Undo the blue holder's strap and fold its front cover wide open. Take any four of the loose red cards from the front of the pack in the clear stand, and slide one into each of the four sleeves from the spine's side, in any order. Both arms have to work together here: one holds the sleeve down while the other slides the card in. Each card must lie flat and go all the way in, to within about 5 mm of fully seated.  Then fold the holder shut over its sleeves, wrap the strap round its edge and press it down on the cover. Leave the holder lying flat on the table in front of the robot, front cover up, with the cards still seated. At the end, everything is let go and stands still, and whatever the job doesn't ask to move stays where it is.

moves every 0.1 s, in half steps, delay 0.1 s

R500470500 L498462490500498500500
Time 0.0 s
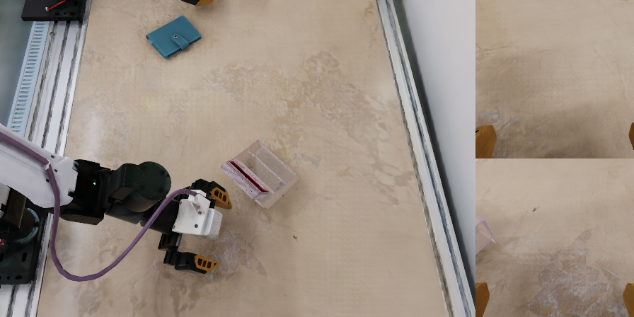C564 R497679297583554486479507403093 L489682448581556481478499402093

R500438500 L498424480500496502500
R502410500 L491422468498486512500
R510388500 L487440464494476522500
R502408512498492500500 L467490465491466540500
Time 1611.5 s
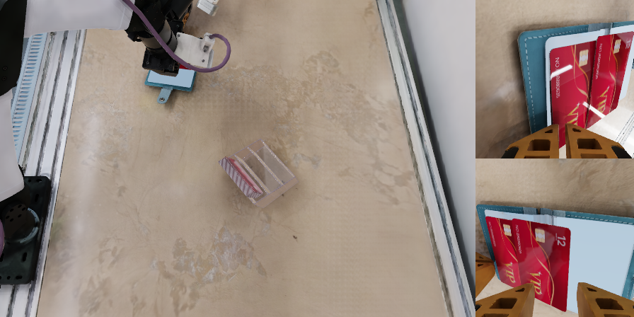C564 R467682394507593535484536408028 L463688415491573432489432428000

R496514490494502504500 L496508498
R496514492494502504500 L496508498
R496514492494502504500 L496508498
R496514492494502504500 L496508498
R496522494492502504500 L496508498
R496530494492504504500 L496508500
R498532498494504502500 L496508500
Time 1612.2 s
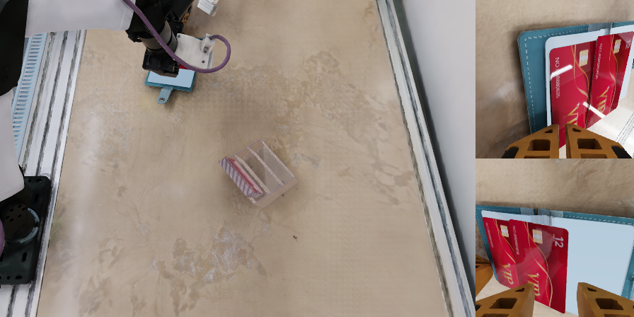C564 R467683394506594534483535408028 L463688415491573432489432428000

R498520500 L496508498
R498520500 L496508498
R500522502 L496508498
R500526502 L496508500
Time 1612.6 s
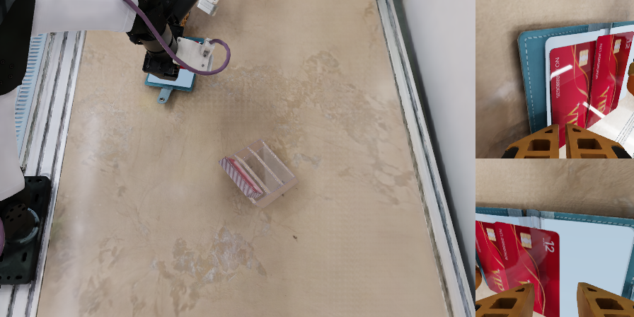C564 R466685393505594532482533407028 L463688415491573432489432428000

R500522500 L496508498
R500516500 L496508498
R500510500 L496508500
R498506498500500500500 L496508498
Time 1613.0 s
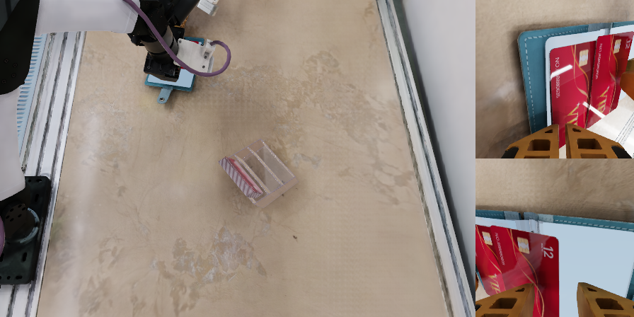C564 R466687394505594532482533407028 L463688415491573432489432428000

R498506498 L496508498
R498506498 L496508498
R498506498 L496508500
R498506498 L496508498
R498506498 L496508498
R498506498 L496508498
R498506498 L496508500
R500504498 L496508500
L496508498
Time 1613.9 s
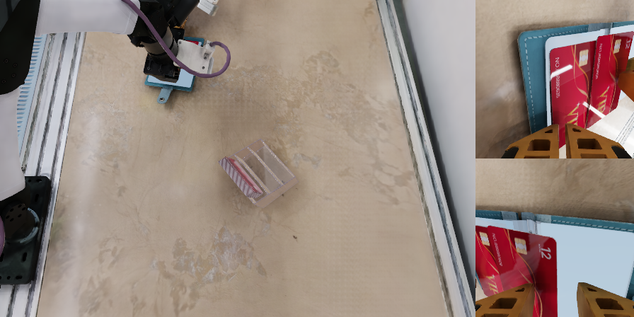C564 R466687394505594532482533407028 L463688415491573432489432428000

L496508498
L496508498
R500502504496500500500 L496508498
R502504510494502500500 L496508498
R504504518 L496508500
R506498524 L496508500
R506494524 L496508498
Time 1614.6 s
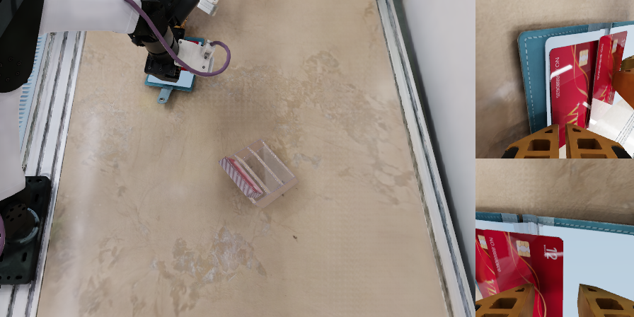C564 R467688395506595532482532407028 L463688415491573432489432428000

R506494522 L496508498
R504494522 L496508498
R504496524 L496508500
R505496530 L496508498
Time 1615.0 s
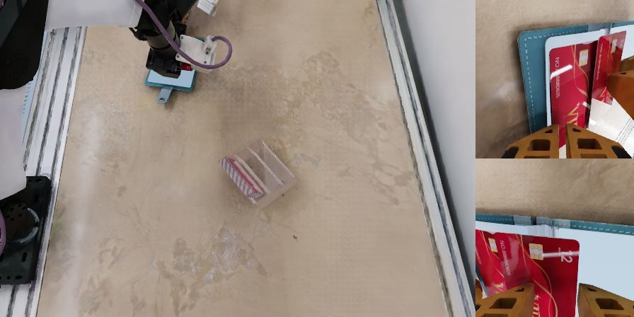C564 R467688397506595530482530407028 L463688415491573432489432428000

R505496534 L496508498
R505498532 L496508498
R505498534 L496508498
R505498540506500498500 L496508498
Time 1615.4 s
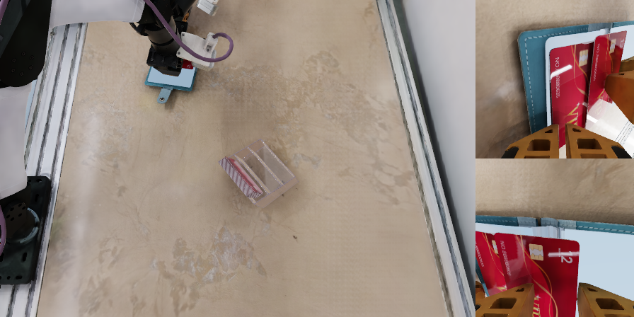C564 R467688398505596527481528406028 L463688415491573432489432428000

R505498540506500498500 L496508498
R505498534506500498500 L496508498
R505498534508500498500 L496508498
R505496536510498498500 L496508498
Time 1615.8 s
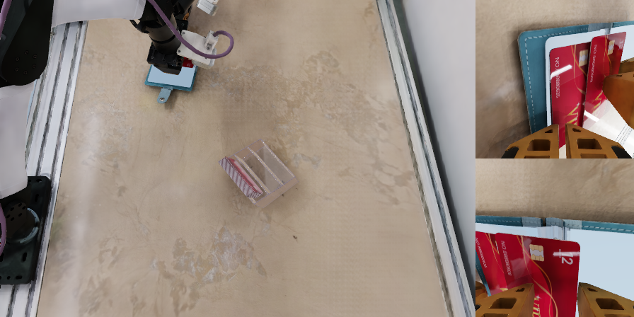C564 R467688399505596526481527406028 L463688415491573432489432428000

R505494538512498498500 L496508498
R507494538512498498500 L496508498
R507494538512498498500 L496508498
R505494538512498498500 L496508498
R505494538512498498500 L496508498
R505494538512498498500 L496508498
R507494538512498498500 L496508498
R507494538512498498500 L496508498
R507494538512498498500 L496508498
R507490538514498496500 L496508498
R507486540514498496500 L496508498
R507482540514498496500 L496508498
R507478540516498494500 L496508498
R507478540516498494500 L496508498
R507478540516498494500 L496508498
R507478540516498494500 L496508498
R507478540516498494500 L496508498
R507478540516498494500 L496508498
R507478540516498494500 L496508498
R507478540516498494500 L496508498
R507478540516498494500 L496508498
R507478540516498494500 L496508498
R509476542516498494500 L496508498
R509474542516498494500 L496508498
R509472542516498494500 L496508498
R509472542516498494500 L496508498
R509472542516498494500 L496508498
R509472542516498494500 L496506498
R509472542516498494500 L496508498
R509472542516498494500 L496508498
R509472542516498494500 L496508498
R509472542516498494500 L496508498
R509472542516498494500 L496508498
R505470532516496496500 L496508498
R500468522514496498500 L496508498
R496468512514496500505 L496508498
R496468502512496500505 L496508498
R496468502512496500500 L496508498
R496466500512496498500 L496508498
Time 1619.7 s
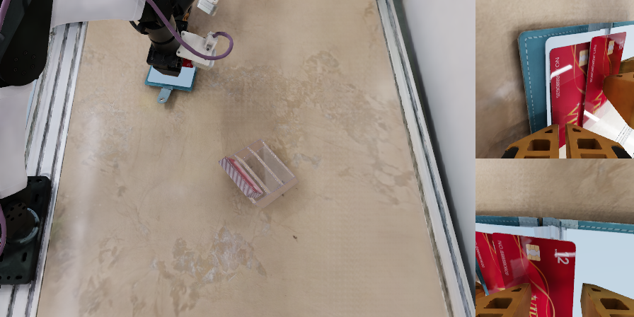C564 R467688398505596527481527406032 L463688415491573432489432428000

R494462494512494498500 L496508498
R494462496510494500500 L496508498
R496462494512494500500 L496508498
R500462492512496498500 L496508498
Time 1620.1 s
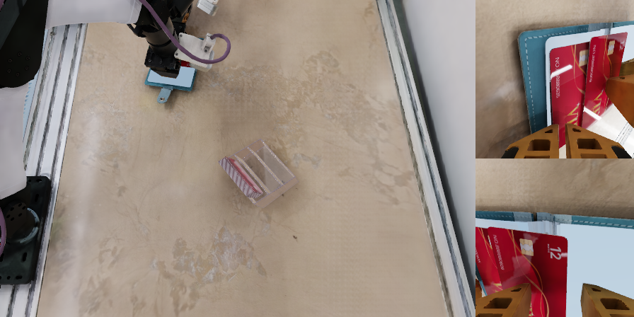C564 R466688397505596528481528406032 L463688415491573432489432428000

R500462492512496498500 L496508498
R502462496510496498500 L496508498
R504462502510496498500 L496508498
R504464502508498498500 L496508498
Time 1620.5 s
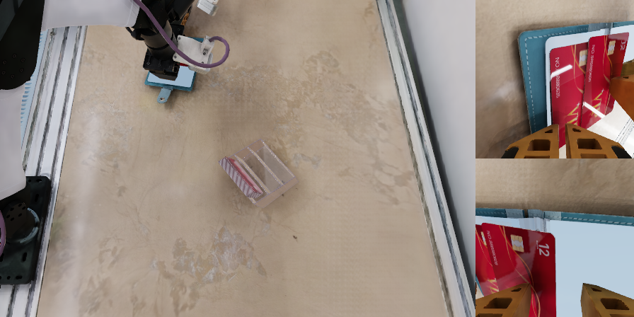C564 R466688396505596528481529406032 L463688415491573432489432428000

R504466500506498498500 L496508498
R504466500506498498500 L496508498
R504466500508498498500 L496508498
R502466500508498500500 L496508498
R502466502508498500500 L496508498
R502466502508498500500 L496508498
R504466500508498500500 L496508498
R504466500508498498500 L496508498
R504466500508498498500 L496508498
R504466500508498498500 L496508498
R504466500508498500500 L496508498
R502466500508498500500 L496508498
R504470500506498498500 L496508498
R500474502 L496508498
R500476502 L496508498
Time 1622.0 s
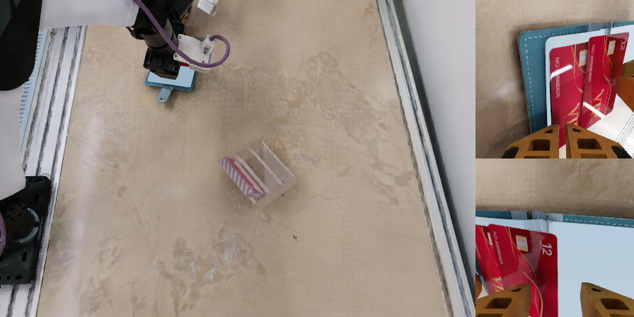C564 R466687396506595529481530406032 L463688415491573432489432428000

R500476502 L496508498
R500476502 L496508498
R500476502 L496508498
R500476502 L496508498
R500478500 L496508498
R498484500 L496508498
R498492500 L496508498
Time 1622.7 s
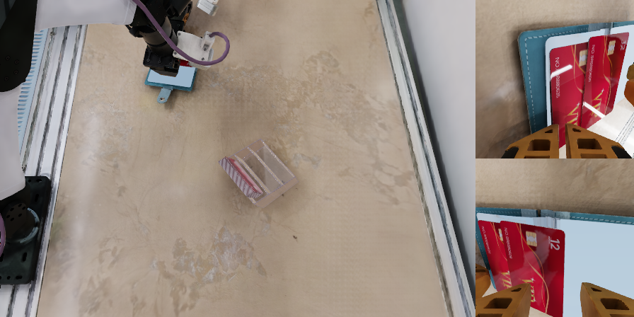C564 R467684396507595531482532407032 L463688415491573432489432428000

L496508498
L496508498
L496508498
R500510500 L496508498
R500518504 L496508498
R500522504 L496508498
R504522506 L496508498
R506522512500502500500 L496508498
R508520516 L496508498
R508524518 L496508498
R506526520496502502500 L496508498
R506526520 L496508498
R506526516 L496508498
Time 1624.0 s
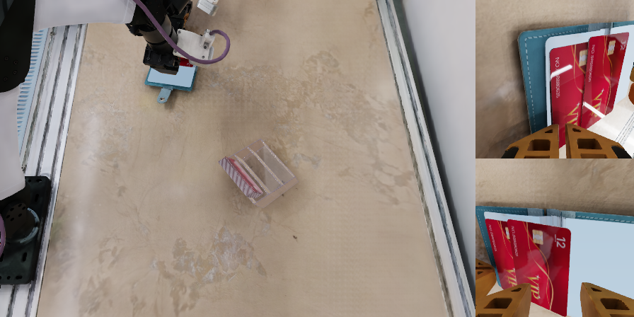C564 R467683397507594532483533407032 L463688415491573432489432428000

R500526508496502504500 L496508498
R498526506498500504500 L496508498
R498522506 L496508498
R498518504 L496508498
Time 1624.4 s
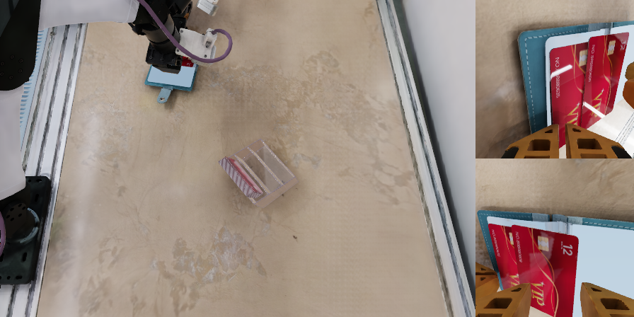C564 R468684398507594532483533407032 L463688415491573432489432428000

R498518504 L496508498
R498518504 L496508498
R498518504 L496508498
R498518504 L496508498
R498516504 L496508498
R500512506 L496508498
R500504506 L496508498
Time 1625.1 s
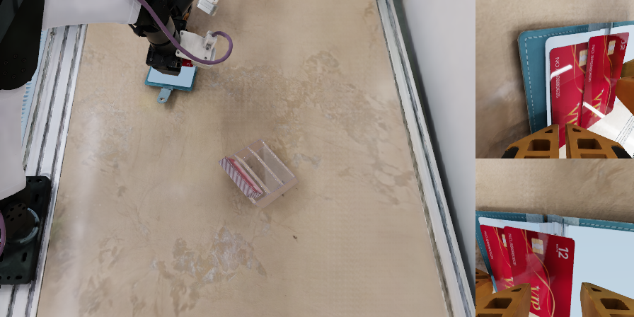C564 R467686398506595531483532407032 L463688415491573432489432428000

R502500506 L496508498
R502496506 L496508498
R502496506 L496508498
R502498506 L496508498
R502498506 L496508498
R500498506 L496508498
R502496506 L496508498
R502498506 L496508498
R500498506 L496508498
R502498506 L496508498
R502498506 L496508498
R500498506 L496508498
R500498506 L496508498
R500498506 L496508498
R500498506 L496508498
R500498506 L496508498
R502496508 L496508498
R502496512 L496508498
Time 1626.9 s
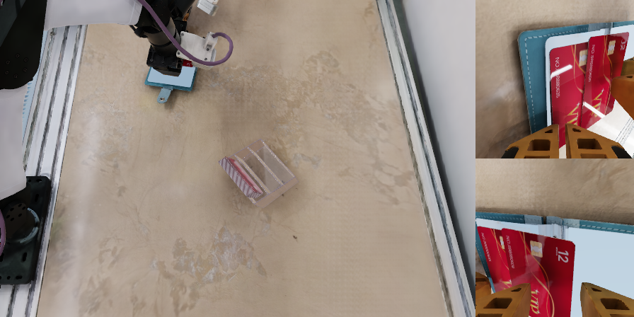C564 R468687398506595531482532407032 L463688415491573432489432428000

R502496516 L496508498
R502494518 L496508498
R502494520 L496508498
R502494520 L496508498
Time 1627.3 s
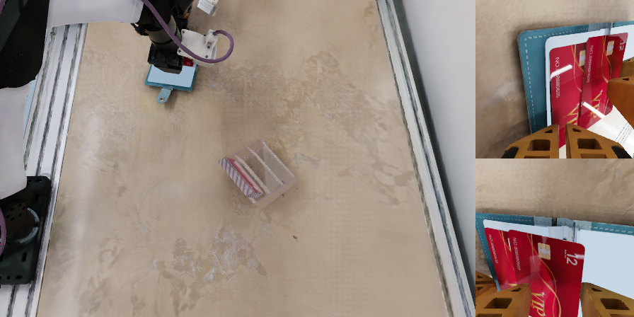C564 R468687400506595532483533407032 L463688415491573432489432428000

R502496518 L496508498
R500496516 L496508498
R500498514 L496508498
R500498512 L496508498
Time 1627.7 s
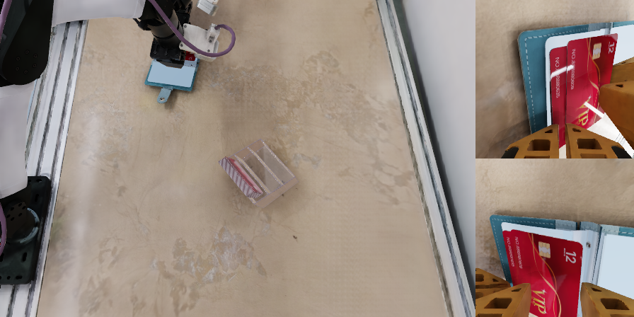C564 R469686404507594533483534408032 L463688415491573432489432428000

R498498506 L496508498
R496498498 L496508498
R496498498 L496508498
R496498498 L496508498
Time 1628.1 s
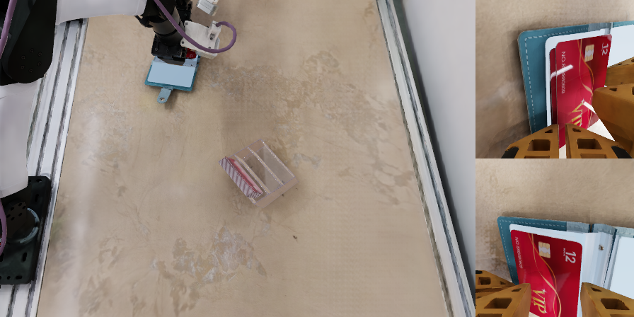C564 R469686405506594533483534408033 L463688415491573432489432428000

R496498498 L496508498
R496498496 L496508498
R496498498 L496508498
R496498498 L496508498
R496498498 L496508498
R496498498 L496508498
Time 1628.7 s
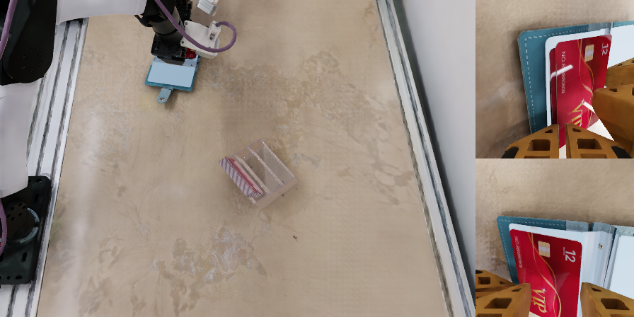C564 R469686405506594533482533407033 L463688415491573432489432428000

R496498498 L496508498
R496498498 L496508498
R496498498 L496508498
R496498498 L496508498
L496508498
L496508498
L496508498
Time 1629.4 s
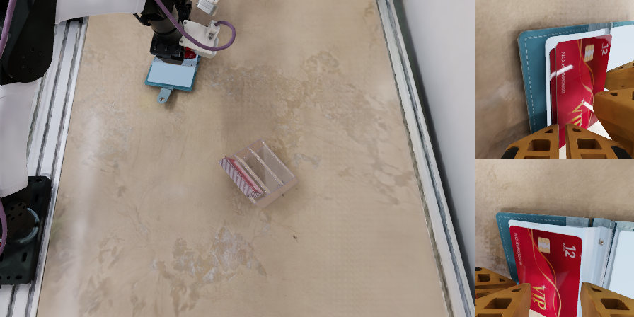C564 R468686405506594532482533407033 L463688415491573432489432428000

L496508498
R502500498 L496508498
R502502500 L496508498
R502504500 L496508498
R502506500 L496508498
R502506502 L496508498
R502506504 L496508498
R502506506 L496508498
R502506508 L496508498
R502504512 L496508498
R504504514 L496508498
